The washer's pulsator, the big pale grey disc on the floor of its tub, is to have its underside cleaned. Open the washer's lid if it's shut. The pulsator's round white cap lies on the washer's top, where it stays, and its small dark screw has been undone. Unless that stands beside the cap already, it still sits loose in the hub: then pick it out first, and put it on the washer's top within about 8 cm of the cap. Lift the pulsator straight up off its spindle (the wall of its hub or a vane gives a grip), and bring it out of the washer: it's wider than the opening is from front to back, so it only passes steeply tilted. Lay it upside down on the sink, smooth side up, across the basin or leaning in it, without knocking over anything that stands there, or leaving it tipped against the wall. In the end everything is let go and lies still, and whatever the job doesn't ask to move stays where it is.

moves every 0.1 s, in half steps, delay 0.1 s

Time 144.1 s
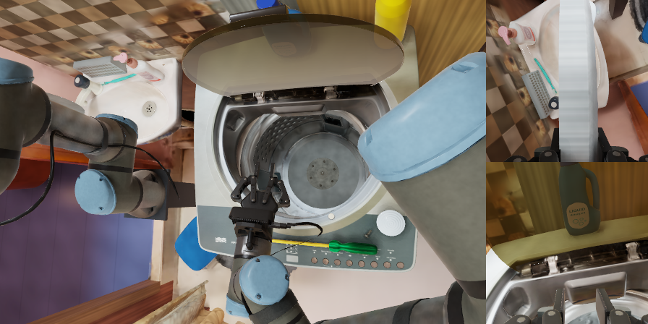C569 R451681267503537593598516491032 L257625306509597524459526412031

L468614414513512471490
L475622403520514469490
L485624399526512469490
L497620400533510472490
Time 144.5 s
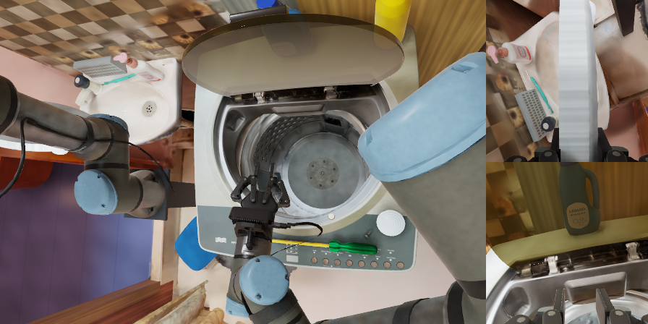C569 R451681267503537593598516491032 L251646289529590533459542419031

L507612406537508476490
L518600415541504480490
L522586425543502484490
L527572439540500490490
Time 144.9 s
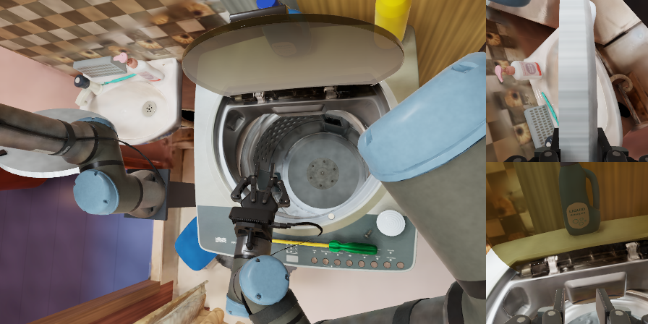C569 R451681267503537593598516491032 L253664273541575552463565434031

L526556453536498494490
L522540467528498497490
L515524481518498497490
L510510493508500498490
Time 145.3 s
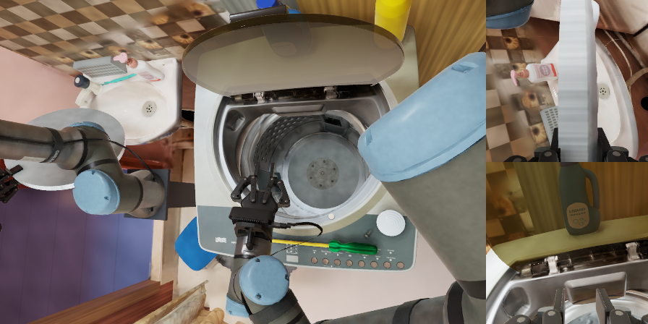C569 R451681267503537593598516491032 L256672266542564565465577447031

L506504502
L504500502
hold
hold
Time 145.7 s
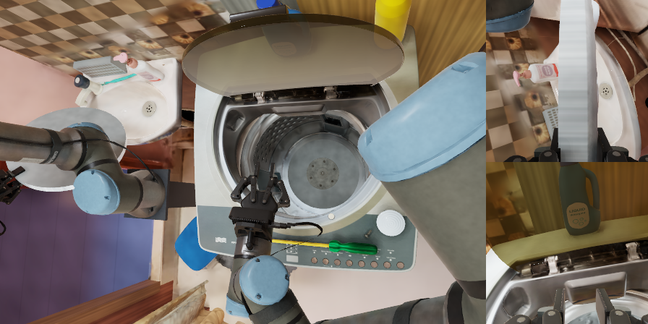C569 R451681267503537593598516491032 L257672266542563565465578448031

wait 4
L500512498502498498490
L500542492508496494490
L499586486515490489490
L507626482525486485490
L519652487531480482490
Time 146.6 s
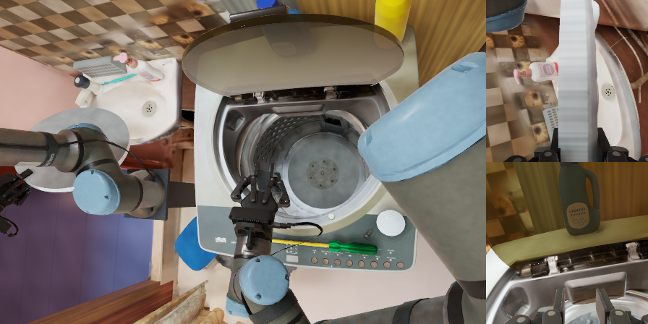C569 R451681267503537593598516491032 L257685264542555572472584453031

L536664498537478480490
L551662515541474480490
L564650533543474480490
L571626548541472482490
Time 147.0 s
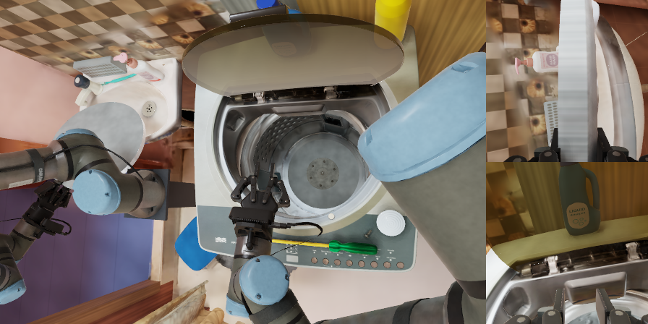C569 R451681267503537593598516491032 L265714265535530589489595472031

L569600559537474484490
L561570559531476486490
L547546552526482491490
L530524535516488495490
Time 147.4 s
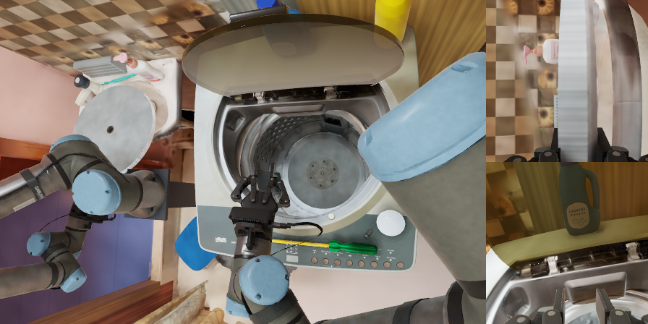C569 R451681267503537593598516491032 L276729275523508597501600492031

L513510517508494498490
L504502506
hold
hold
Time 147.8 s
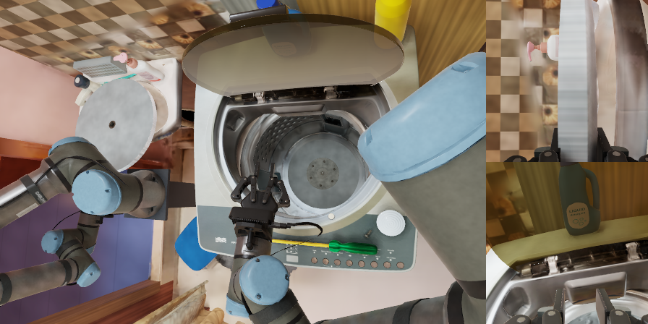C569 R451681267503537593598516491032 L278730277520505598502600495031

hold
L500502500
L500504500
L500506500
L500506500
L498506498
L498506498
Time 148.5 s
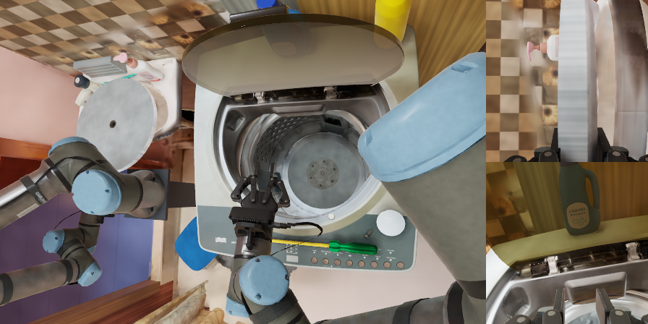C569 R451681267503537593598516491032 L278731278520504598502600495031

L498506498
L500506500
L500508498
L500508498
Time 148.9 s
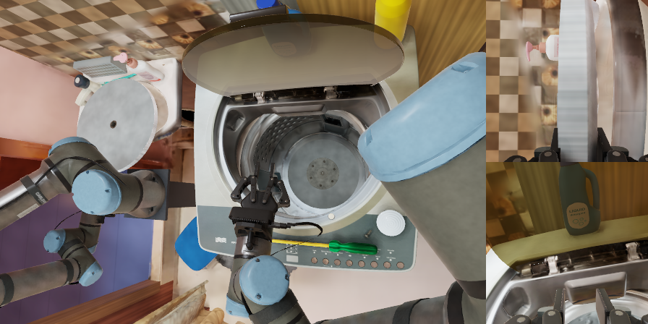C569 R451681267503537593598516491032 L278732278520504598502600495031

L498506498
L498506500
L498506498
L500508498
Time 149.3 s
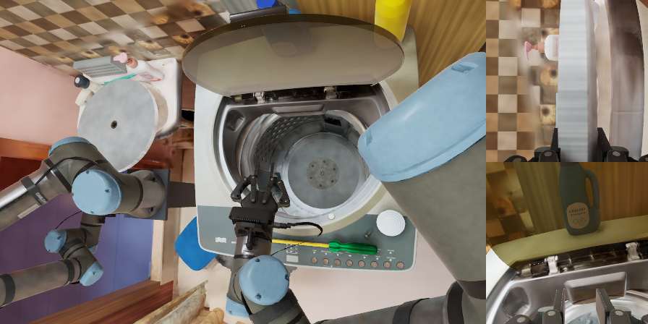C569 R451681267503537593598516491032 L278733278520504598502600495031

L500506498
L500508498
L498506498
L498508498
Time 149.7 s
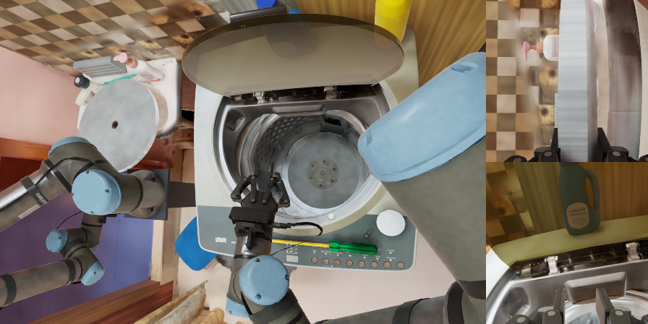C569 R451681267503537593598516491032 L278734278520504598502600495031

L498504498
L500506500
L500504500
L500506500
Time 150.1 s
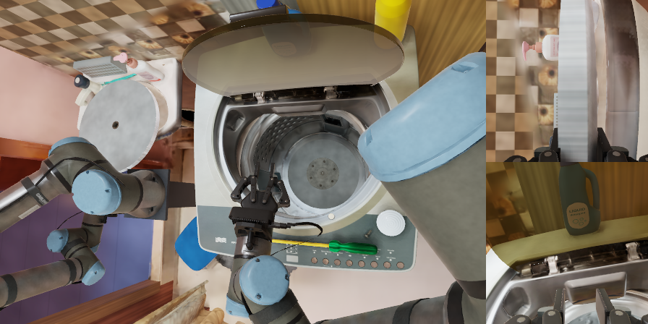C569 R451681267503537593598516491032 L278734278520504598502600495031

L498506498
L498508498
L498508498
L500504500
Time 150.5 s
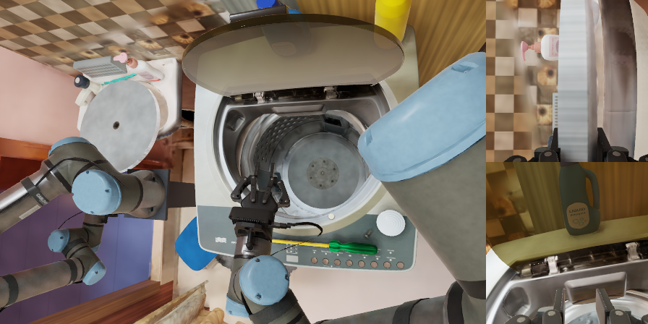C569 R451681267503537593598516491032 L278735278520504598502600495031

L500504498
L500506498
L500506498
L498508498
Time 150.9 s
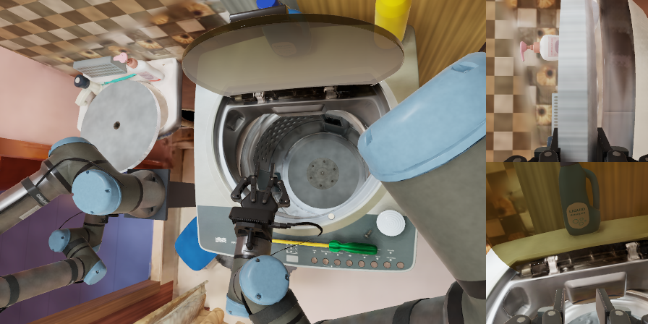C569 R451681267503537593598516491032 L278736278520504598502600495031

L498506498
L498506498
L498506498
L498506498
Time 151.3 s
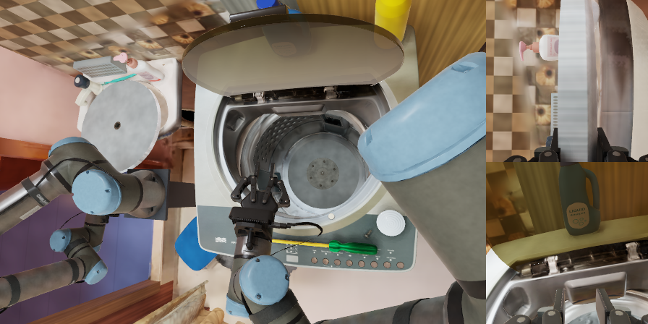C569 R451681267503537593598516491032 L278737278520504598502600495031

L498508498
L498508498
L498506498
L498506498
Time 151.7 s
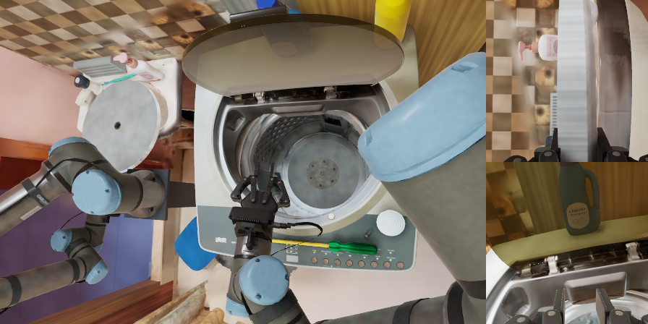C569 R451681267503537593598516491032 L278738278520504598503600496031

L500500500
hold
hold
hold
hold
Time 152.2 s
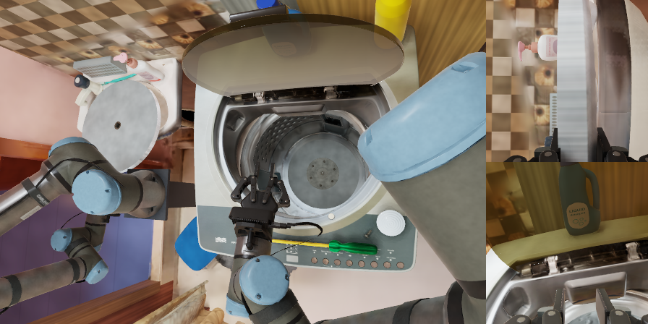C569 R451681267503537593598516491032 L278738278520504598502600495031

L500500498500500500514
L500500498500500500507
L500500500500500500519
L500502500500500500515
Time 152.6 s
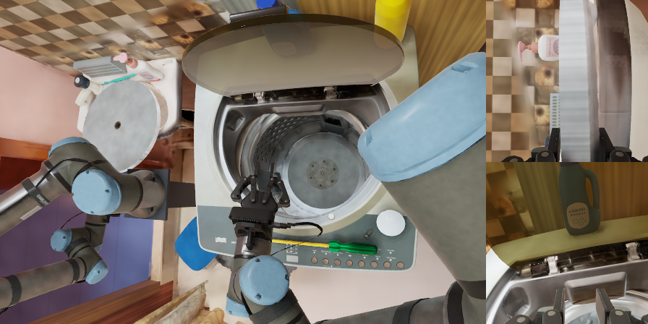C569 R451681267503537593598516491032 L278737278520504598502600495041

L498502500500500500525
L500500498500500500520
L500500500500500500529
L500500500500500500517
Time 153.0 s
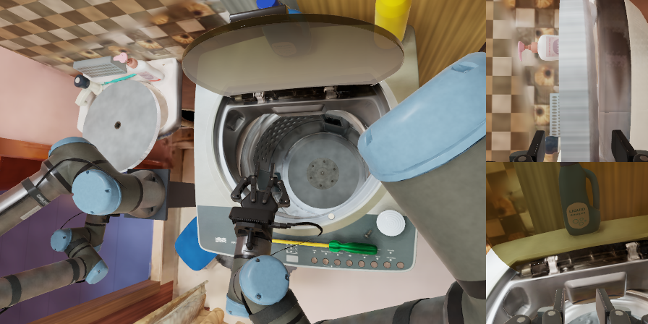C569 R451681267503537593598516491032 L278738278520504598502600495066

L500500502500500500514
hold
hold
hold
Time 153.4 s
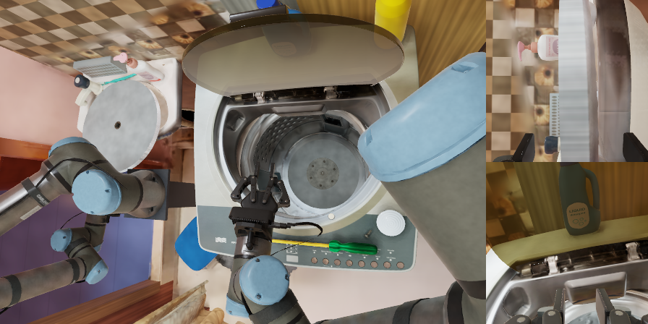C569 R451681267503537593598516491032 L278738278520504598502600495080

L490500466
L477496401
L473494369
L483494411
L496498470
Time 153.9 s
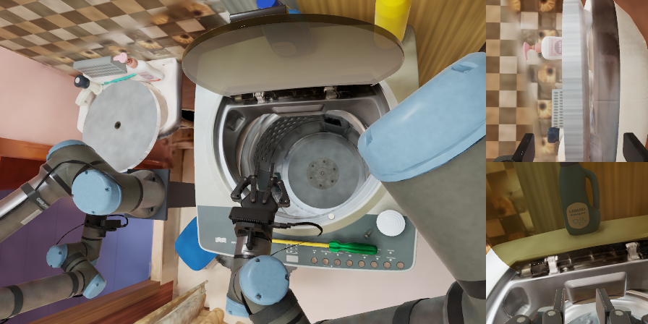C569 R451681267503537593598516491032 L274737261520504598502600496080

hold
hold
hold
hold
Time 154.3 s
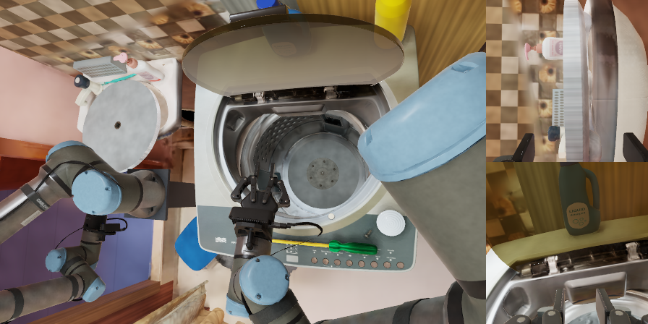C569 R451681267503537593598516491032 L274737261520504598502600496080

hold
hold
hold
hold
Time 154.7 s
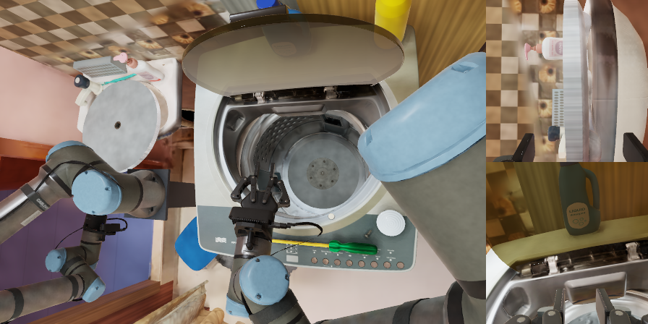C569 R451681267503537593598516491032 L274737261520504598502600495080

hold
hold
hold
hold
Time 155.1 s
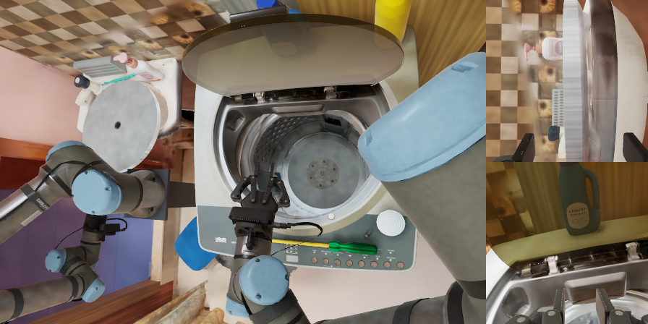C569 R451681267503537593598516491032 L274737261520504598502600495080

done
